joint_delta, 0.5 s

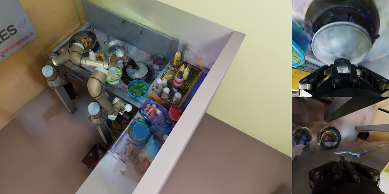R joints 19 -81 150 -132 -68 -81, 281 -463 -39, 21 53 -82, -16 85 51, 1. L joints 36 -34 47 -138 -83 -10, 698 -317 155, 43 -37 -82, 65 76 0, 41. Camera -435 -1386 1998, 41 34 -85, 64 -77 0

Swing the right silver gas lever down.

R561677534265527560499 L499486516497501499530
